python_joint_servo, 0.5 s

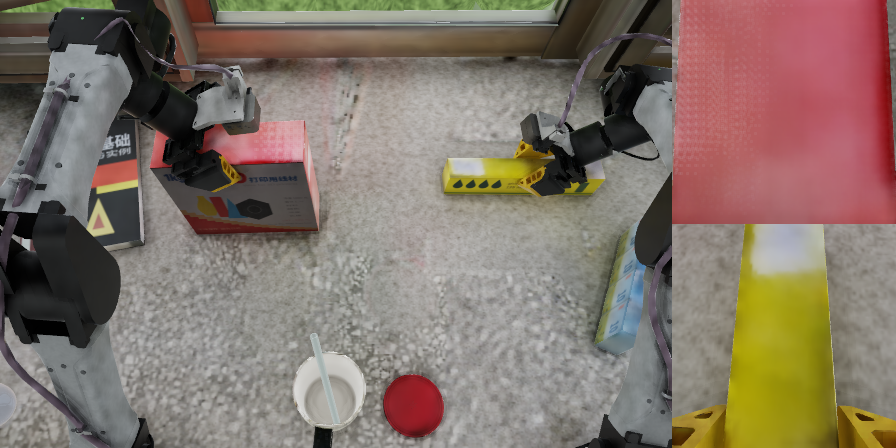R joints -10 145 124 -80 -45 -104, 465 -269 48, -1 73 -69, 100 0 -1, 43. L joints -4 120 121 -88 36 85, 401 184 193, 0 -58 -81, -100 0 0, 72. Camera -9 42 800, 44 0 -90, 0 -100 0
right.servo_j([-0.169, 2.522, 2.160, -1.393, -0.786, -1.807])
right.gripper.move(0.043)
left.servo_j([-0.070, 2.102, 2.106, -1.531, 0.629, 1.485])
left.gripper.move(0.072)

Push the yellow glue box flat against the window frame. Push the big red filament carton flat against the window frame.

right.servo_j([-0.169, 2.518, 2.159, -1.393, -0.774, -1.803])
right.gripper.move(0.075)
left.servo_j([-0.074, 2.128, 2.108, -1.530, 0.614, 1.484])
left.gripper.move(0.094)
